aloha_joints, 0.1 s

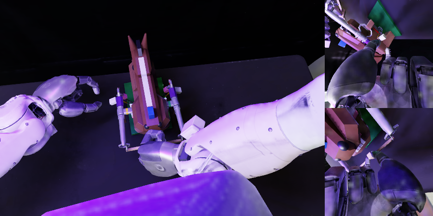R joints 125 -9 -64 114 -142 -7 -27, 387 4 116, 70 7 -71, 6 -100 -4, 13, tips -45 -81 192, -43 -105 197, -27 -77 97, -7 -80 92, 12 -87 82. L joints 85 -54 -15 86 -69 -11 1, 529 145 145, 7 -63 -77, 99 10 0, 26, tips -47 74 189, -45 113 194, -27 81 96, -7 82 90, 12 88 79. Camera 173 13 798, 42 -6 -91, -13 -99 0
[1.480, -0.936, -0.254, 1.501, -1.203, -0.200, 0.011, 0.28, -0.047, 0.074, 0.189, -0.045, 0.113, 0.194, -0.027, 0.081, 0.096, -0.007, 0.082, 0.090, 0.012, 0.088, 0.079, 2.188, -0.150, -1.109, 1.991, -2.481, -0.127, -0.476, 0.14, -0.045, -0.081, 0.192, -0.043, -0.105, 0.197, -0.027, -0.077, 0.097, -0.007, -0.080, 0.092, 0.012, -0.087, 0.082]

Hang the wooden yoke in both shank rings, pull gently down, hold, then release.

[1.480, -0.936, -0.254, 1.501, -1.203, -0.200, 0.011, 0.30, -0.046, 0.075, 0.188, -0.045, 0.113, 0.194, -0.027, 0.081, 0.096, -0.007, 0.082, 0.090, 0.012, 0.088, 0.079, 2.178, -0.147, -1.111, 1.985, -2.484, -0.125, -0.480, 0.00, -0.045, -0.081, 0.192, -0.043, -0.105, 0.197, -0.027, -0.077, 0.097, -0.007, -0.080, 0.092, 0.012, -0.087, 0.082]
